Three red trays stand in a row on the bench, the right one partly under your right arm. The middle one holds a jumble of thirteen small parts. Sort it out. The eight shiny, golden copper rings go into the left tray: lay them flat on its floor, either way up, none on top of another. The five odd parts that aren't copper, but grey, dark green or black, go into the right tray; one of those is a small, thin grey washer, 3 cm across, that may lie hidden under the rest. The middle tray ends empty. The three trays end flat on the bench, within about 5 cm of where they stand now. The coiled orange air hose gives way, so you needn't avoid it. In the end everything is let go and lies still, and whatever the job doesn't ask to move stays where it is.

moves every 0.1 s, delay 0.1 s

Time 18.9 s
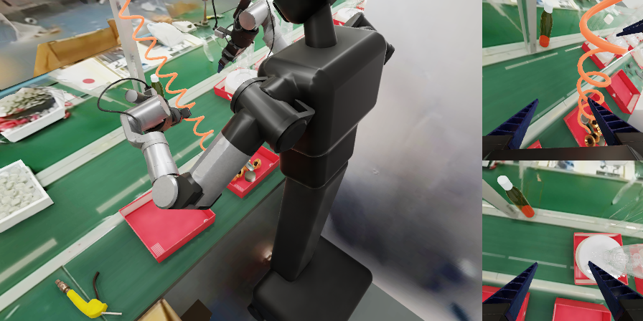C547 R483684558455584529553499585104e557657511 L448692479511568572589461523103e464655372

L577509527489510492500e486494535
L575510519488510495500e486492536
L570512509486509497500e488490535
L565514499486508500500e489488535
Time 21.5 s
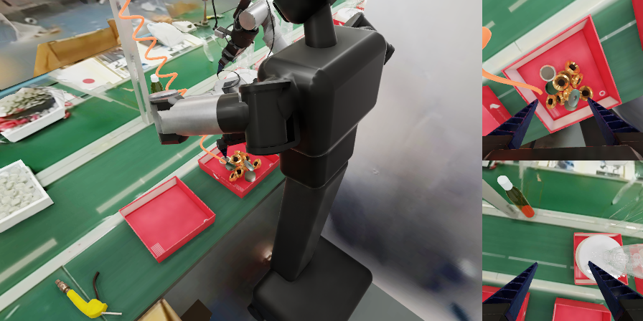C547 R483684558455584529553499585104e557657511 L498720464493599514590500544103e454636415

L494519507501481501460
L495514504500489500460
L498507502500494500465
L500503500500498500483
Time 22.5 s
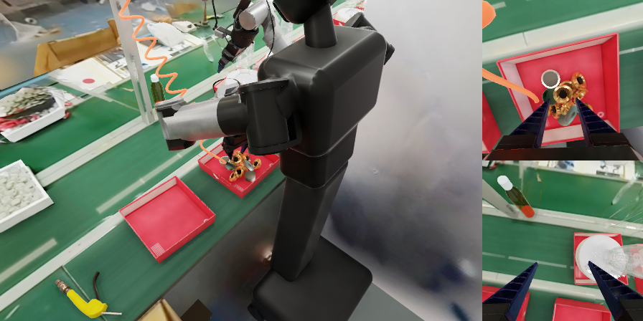C547 R483684558455584529553499585104e557657511 L496726466489598514579500562055e457642415

L499507501
L500507501
L500507501
L499508501
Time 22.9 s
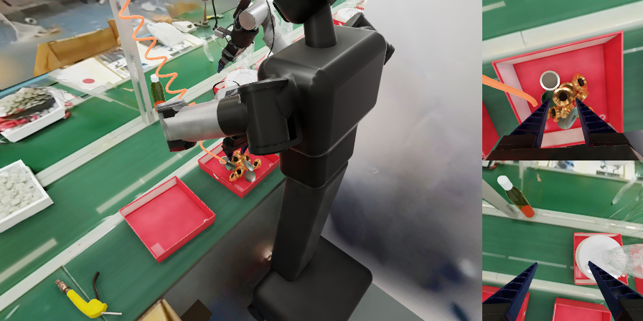C547 R483684558455584529553499585104e557657511 L496728467489598514579500562055e457643415

L499505500500500500478
L500502500500500500478
L501501500500500500488
L500501500500500500491
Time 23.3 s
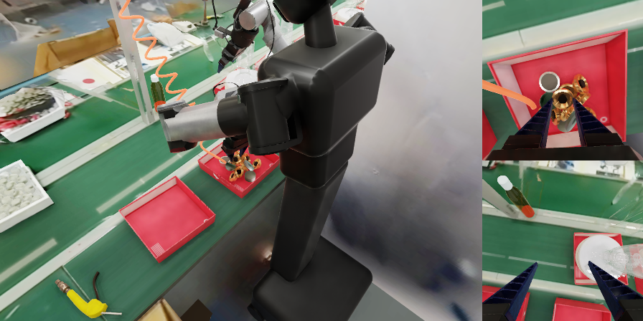C547 R483684558455584529553499585104e557657511 L496730467489598514579500561043e457643415

L500501500500500500491
L500501500500500500491
L500491500
L500481500
L499474502
L498474502
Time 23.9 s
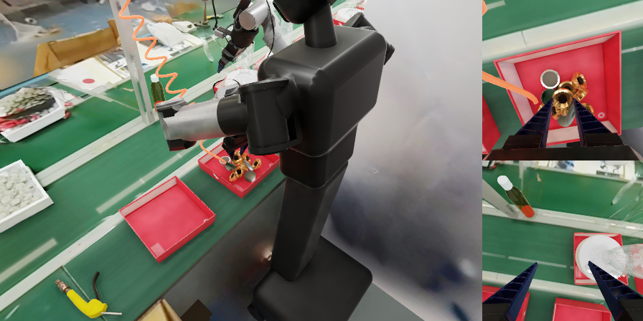C547 R483684558455584529553499585104e557657511 L497723466489599513579500561043e456641416

L499485502
L498495502
L498498500
L499498500
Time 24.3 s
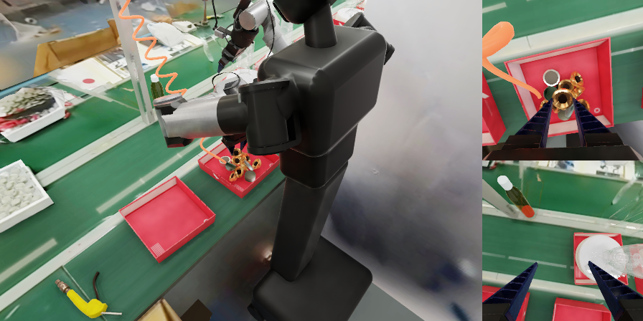C547 R483684558455584529553499585104e557657511 L496720467489598514579500561043e454638414

hold
L499499501
hold
L493493493
L487488486
L473487469498500498490
L464487456497500497490
L458492449496499497490
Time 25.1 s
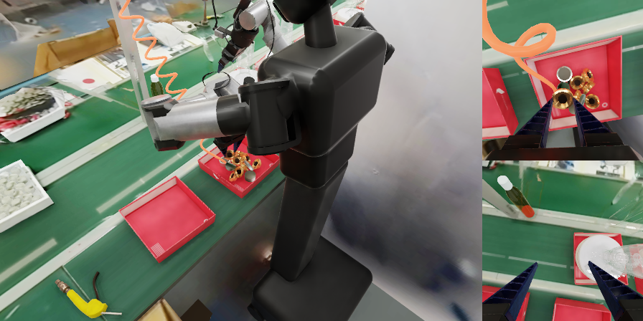C547 R483684558455584529553499585104e557657511 L485715455490599511579501562043e449631402

L460496448496500496490
L458501447496500496490
L458505447496500496490
L458513448496499497490
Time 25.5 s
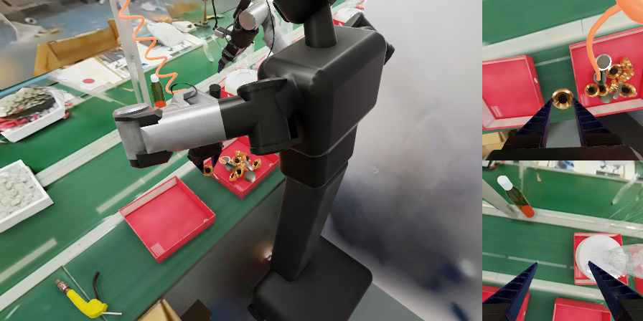C547 R483684558455584529553499585104e557657511 L468715433497600505580499560043e445620378

L457519448495498497490
L465531454496498497490
L469541463498498499490
L484537476
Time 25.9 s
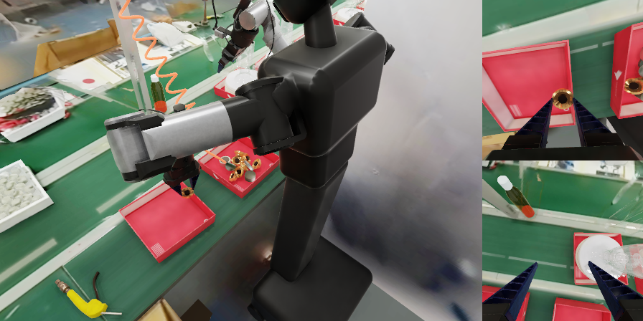C547 R483684558455584529553499585104e557657511 L451728414500600501579500561043e447616366

L494528488
L501516499
L501507498
L500503500500500500514
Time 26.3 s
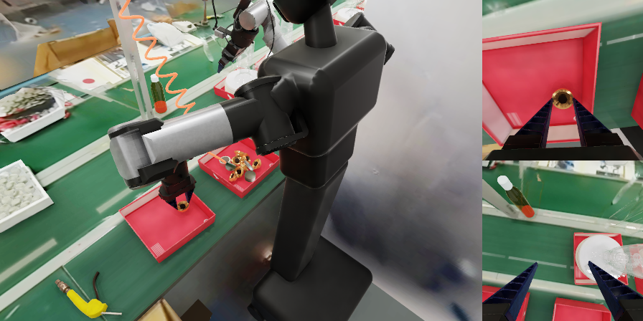C547 R483684558455584529553499585104e557657511 L450733413500600500579500561044e448619365

L501502500500500500510
L502491499500500500506
L502480499
L499474500
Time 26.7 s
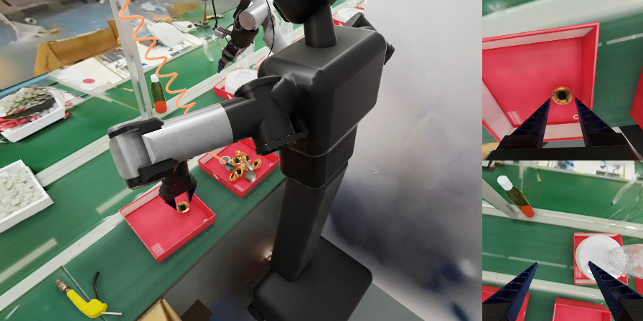C547 R483684558455584529553499585104e557657511 L451729412500600500579500562052e448617364

L500475501
L500486501
L500496501
hold
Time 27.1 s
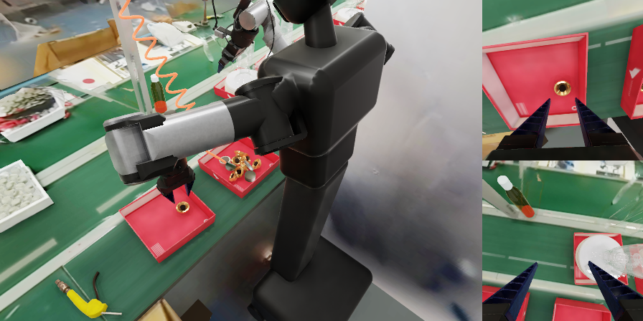C547 R483684558455584529553499585104e557657511 L451723413500600501579500562052e448613363

hold
R497500497e499500500
R489499490500497501500e497498500
R477498478499493502500e494496500
R467498466498491502500e490494499
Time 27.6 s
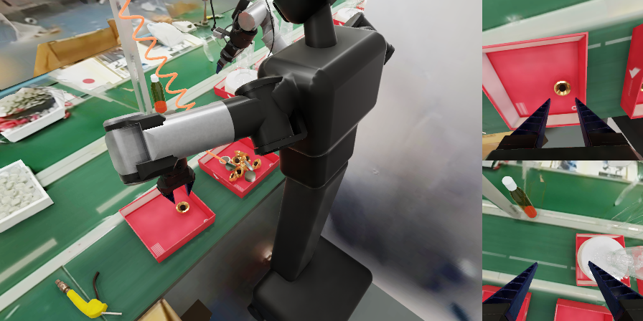C547 R479684554452584526549501587104e556656511 L451723413500600501579500561052e448613363

R461499455498489501500e487493499
R458501443497487501500e485491498
R459503434497486500500e484491497
R464507426496485499500e483490497
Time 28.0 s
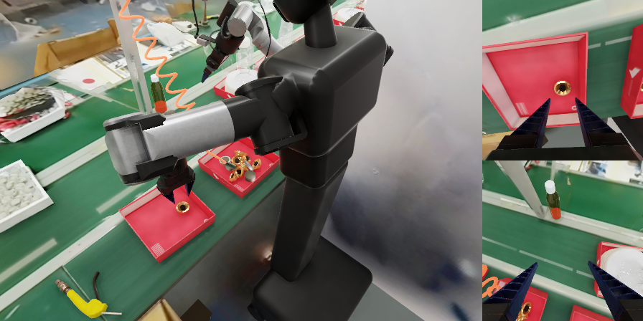C547 R462684531447584514534506594104e550653510 L451723413500600500579500561052e448613363

R470512420495485497500e483489496
R480518419495485495500e482488496
R490523419496486493500e483487495
R501529424497488491500e483487495
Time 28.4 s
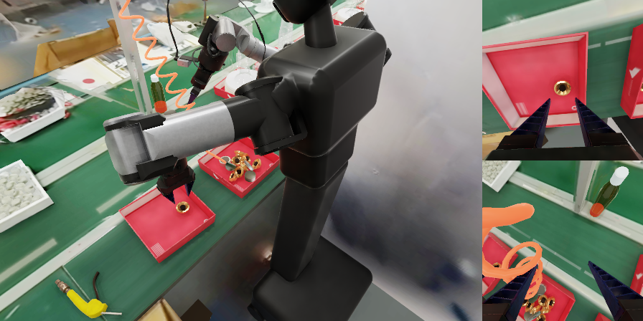C547 R453690497451587495514513598104e543648509 L451723413500600500579500561052e448613363

R510534430497490489500e484487494
R520538441498492488500e485487494
R527540452500494487500e486487494
R532541465502497486500e486487494
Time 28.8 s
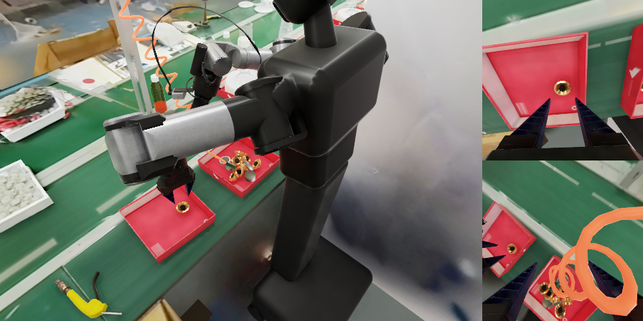C547 R460705470468594486505516599104e537643506 L451723413500600500579500561052e448613363

R534540477503500486500e487487494
R534538489504502486500e489488495
R533534498505503487500e490489495
R530530505506504489500e492490496
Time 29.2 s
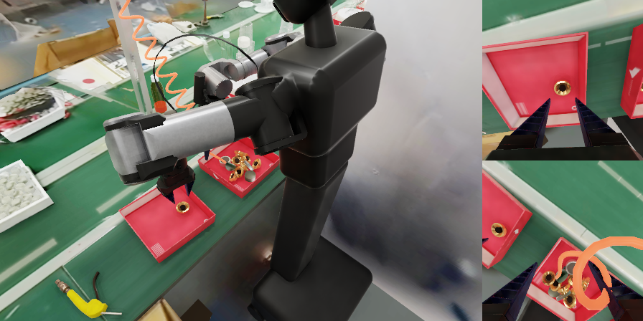C547 R474721463487599490511511599104e533638504 L451723413500600500579500561052e448613363

R526526510506505491500e493491497
R522521512506505493500e495492498
R517516513505505494500e496493498
R512511510504503496500e497495498
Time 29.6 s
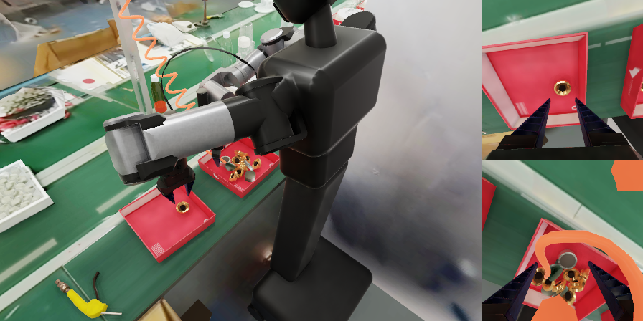C547 R484730467499600499519502598104e530635503 L451723413500600500579500561052e448613363

R506506508503502498500e498497499
R502502502e499499500
hold
hold
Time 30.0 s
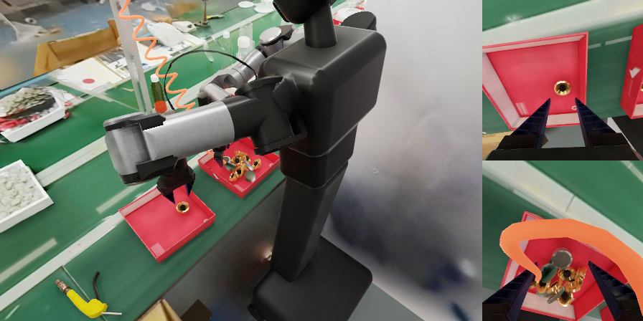C547 R485731468500600500521500598104e529634503 L451723413500600500579500561052e448613363

hold
hold
R501501499500510500460
R503502498500520500460
R503502498499512500469
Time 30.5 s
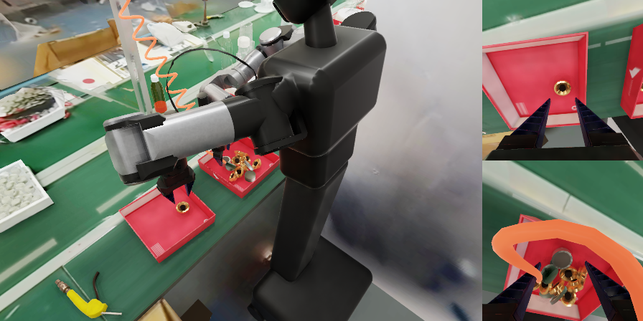C547 R486732468500600501535499594071e530634503 L451723413500600500579500561052e448613363

R501503499499502500488
R500504499
R500505499
R501506499
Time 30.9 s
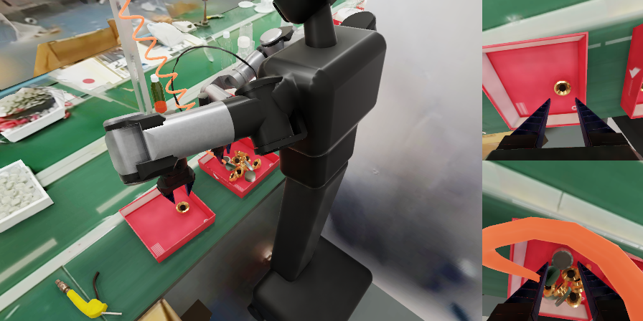C547 R486733468500600500537500593060e530635503 L451723413500600500579500561052e448613363

R501506500
R501505500
R501505500
R501506500
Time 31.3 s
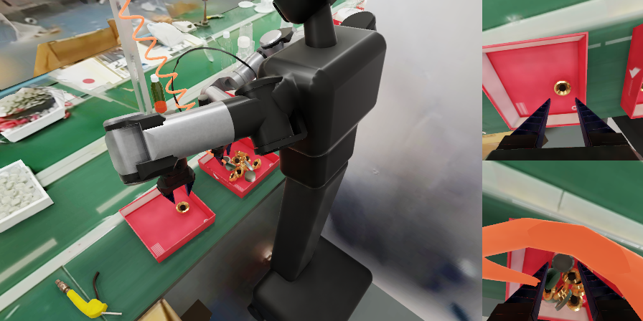C547 R486735468500600500537500593060e530636502 L451723413500600500579500561052e448613363

R501507500
R501506500
R501506500
R501505500
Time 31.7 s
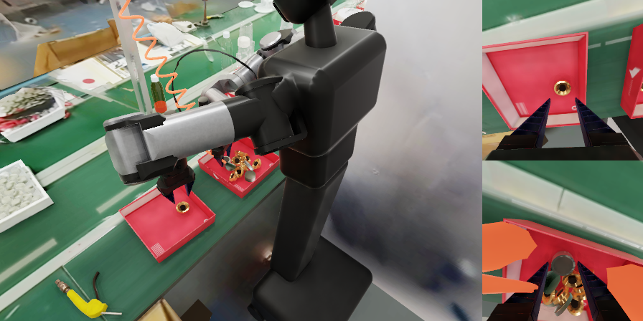C547 R486737468500600500537500593060e530637501 L451723413500600500579500561052e448613363

R501503500500500500474
R501502500500500500474
R501502500500500500486
R501501500500500500489
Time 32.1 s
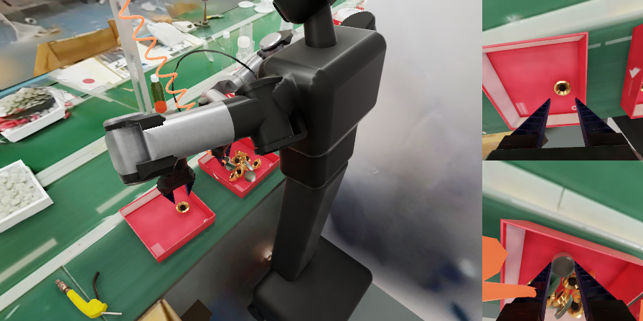C547 R486737468500600500537500593045e530637502 L451723413500600500579500561052e448613363

R501501500500500500489
R501501500500500500489
R500500500
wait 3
R500487500
R500473500
R497465499
R497465498
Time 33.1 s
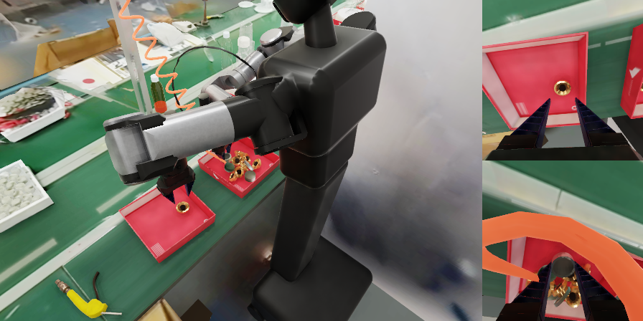C547 R486728468501600500538500593045e530634504 L451723413500600500579500561052e448613363

R498479498
R498492498
R499498499
R499498500
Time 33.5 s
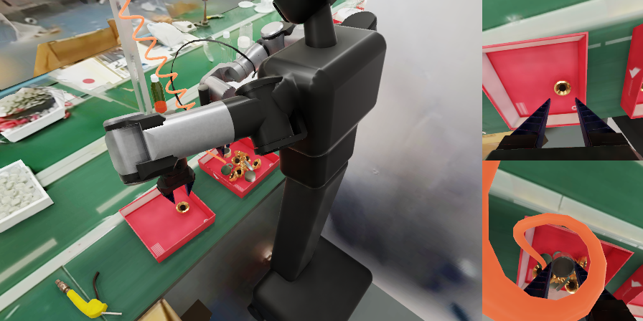C547 R486724468500600500537500593045e530631506 L451723413500600500579500561052e448613363

R499498500
R499498500
R499498500
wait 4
R506498508
R513496516501500499490
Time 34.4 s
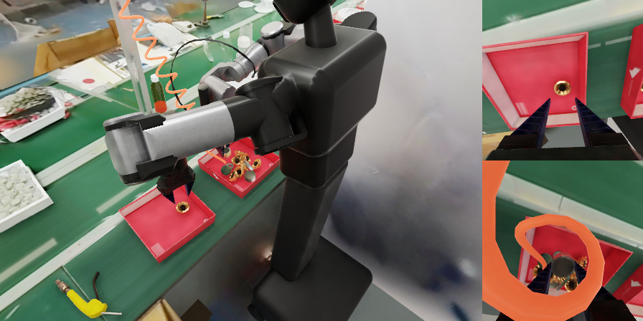C547 R487723469500600500537500593045e531630508 L451723413500600500579500561052e448613363

R526494533503501495490
R538492545504500491490
R542493554506501489490
R543494553506501488490
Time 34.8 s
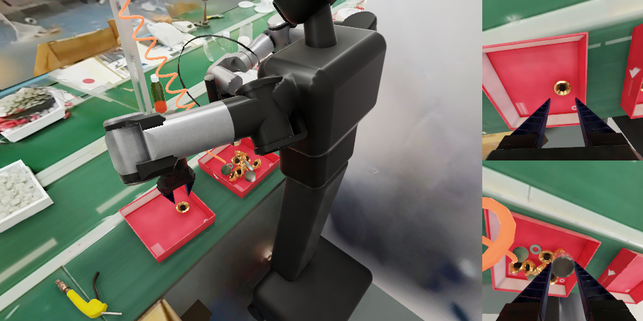C547 R500720486511599506538491592045e537626517 L451723413500600500579500561052e448613363

R543495553506501487490
R543497554507501487490
R543500554507501488490
R544502555507502488490
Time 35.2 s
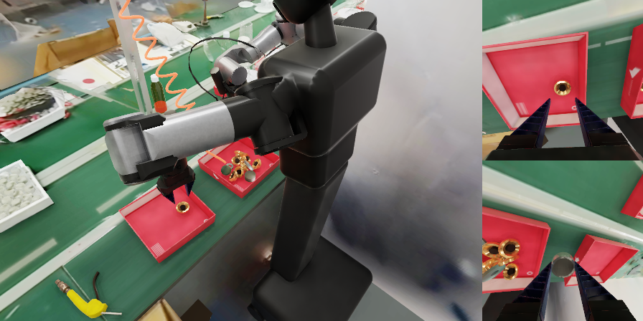C547 R517718509528595515535476590045e545624525 L451723413500600500579500561052e448613363

R544508554507502487490
R543512553506501488490
R539524547505501491490
R535534542504502493490
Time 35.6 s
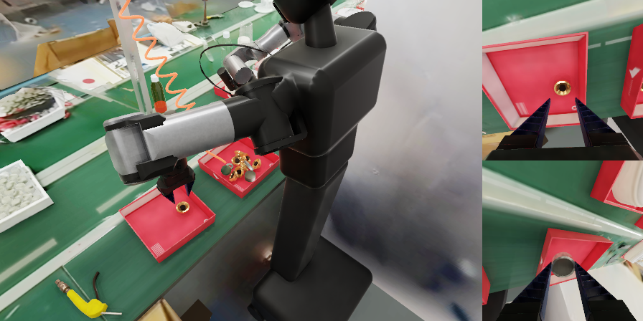C547 R534723530542588522531463588045e550626528 L451723413500600500579500561052e448613363

R522532523502501496490
R510526510
R502515502
R504507502
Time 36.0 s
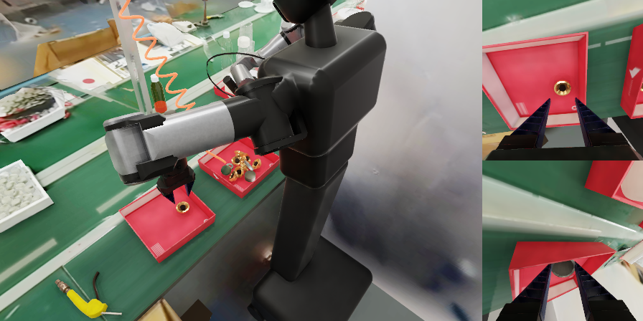C547 R540734536546586523531461587045e552631527 L451723413500600500579500561052e448613363

R502503501500501500514
R502502500500500500510
R501501501500500500506
hold
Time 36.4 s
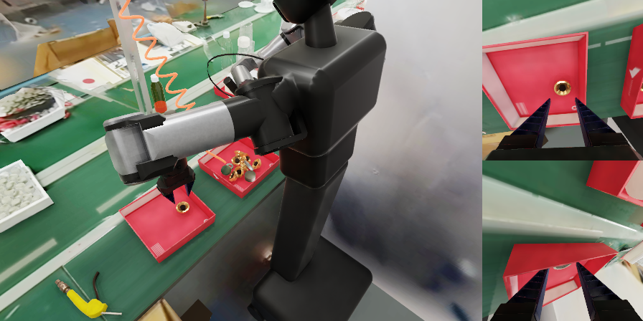C547 R540734536545586523531461587055e552632527 L451723413500600500579500561052e448613363

hold
hold
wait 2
R499489498
R498478495
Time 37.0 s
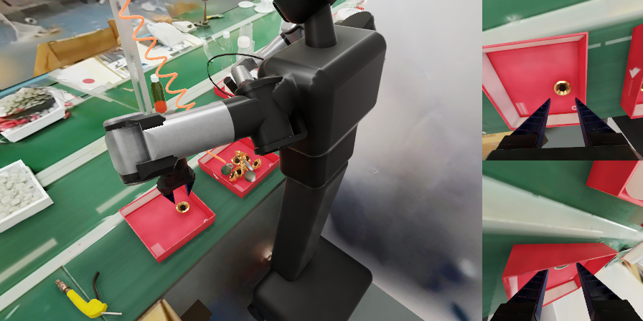C547 R540733536546586522531461586055e552630527 L451723413500600500579500561052e448613363

R483470477496496503500
R472467459491493506500
R464476447485488511500
R462486444482486514500
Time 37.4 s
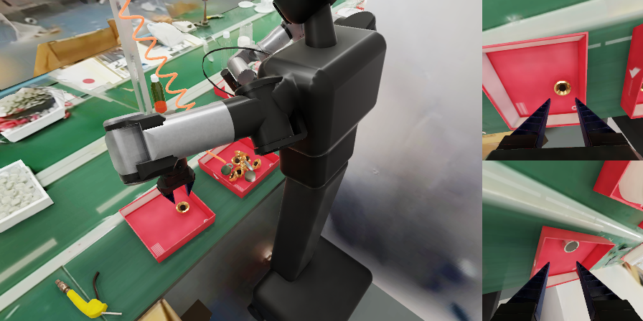C547 R531722522537592516526474593055e552625529 L451723413500600500579500561052e448613363

R462494441480485514500
R462497442480484515500
R463501441479485515500
R464504440479485514500
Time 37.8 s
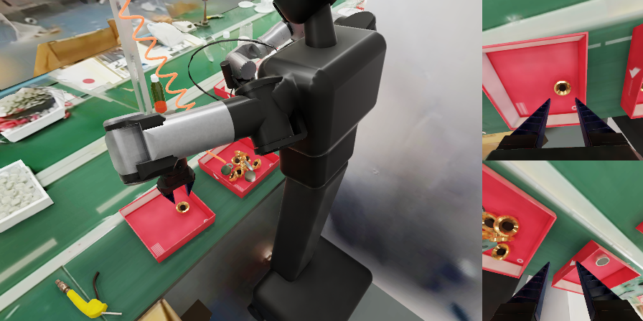C547 R513721495512599489502511599055e552626529 L451723413500600500579500561052e448613363

R464506441480485514500
R464508441480485514500
R465509444481487512500
R466510446483490511500
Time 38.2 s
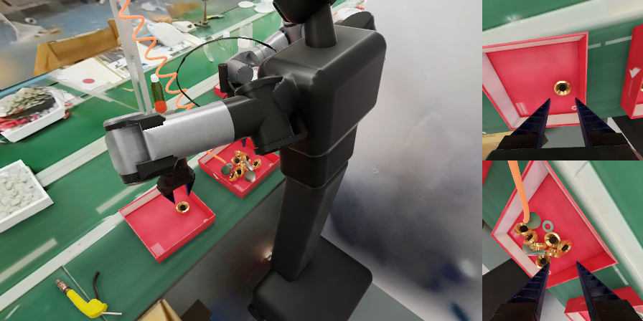C547 R500724473500594465479534592055e549632525 L451723413500600500579500561052e448613363

R474508461490495507500
R484505474496498502500
R491502488
R497500496
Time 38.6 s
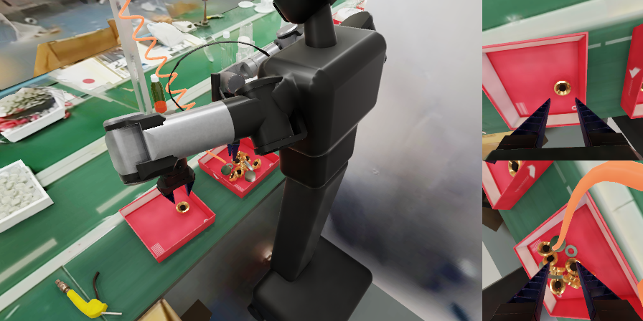C547 R492727461496590456471541587055e545638519 L451723413500600500579500561052e448613363

R498499501
R499499500
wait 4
R499502501505493503500
R499504502509487506500
R502508501517474511500
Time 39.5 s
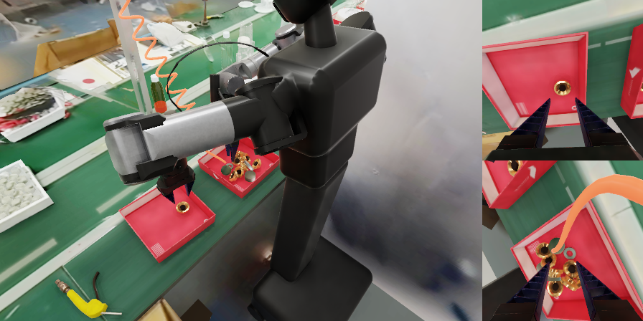C547 R491727462495593462462533586055e543636517 L451723413500600500579500561052e448613363

R502511503524465515500
R503508499519471512487
R505506500513480507487
R503504502506490503492
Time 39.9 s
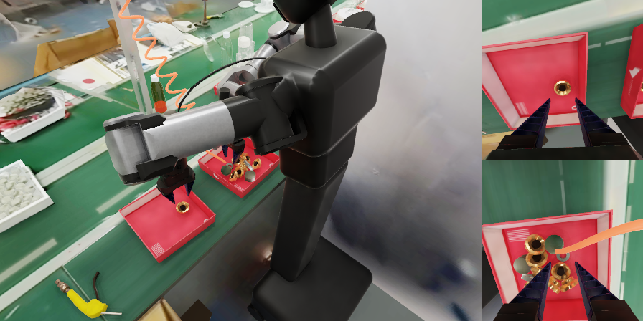C547 R491731464488598487427501569043e537633514 L451723413500600500579500561052e448613363

R503502498501497500500
R501501501
R502501501
hold
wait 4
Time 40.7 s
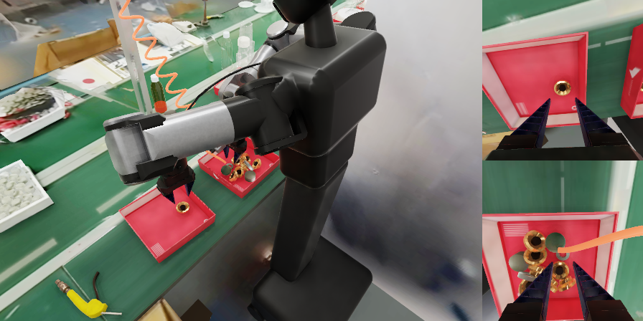C547 R491731464489599487426500567042e537633513 L451723413500600500579500561052e448613363

R500502499
R499504499
R499506499
R499506500
R500504499
R499504499
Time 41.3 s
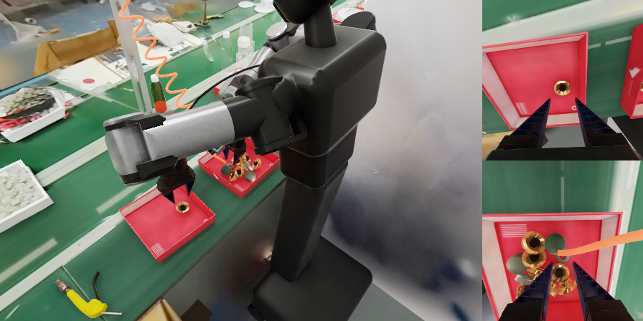C547 R491733463489599487426500567042e536634513 L451723413500600500579500561052e448613363

R499506499
R500506500
R500506500
R500505499
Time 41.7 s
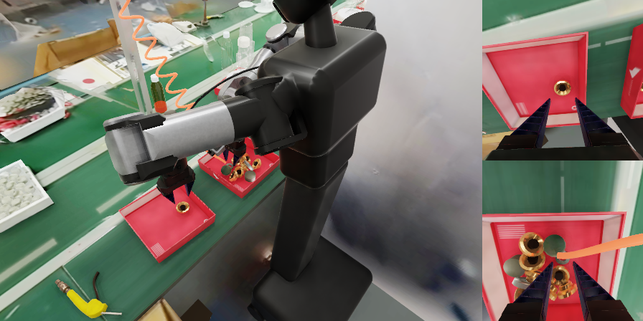C547 R491735463489599487426500567042e536635512 L451723413500600500579500561052e448613363

R500505499
R499505499
R499506499
R499506499
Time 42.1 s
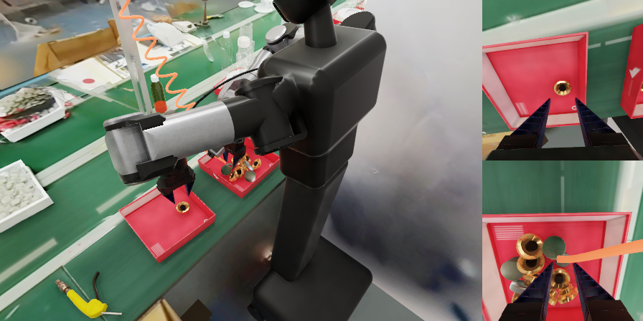C547 R491737463489599487426500567042e536636511 L451723413500600500579500561052e448613363

R500504499
R500503500
R500502500
R500502500500500500479
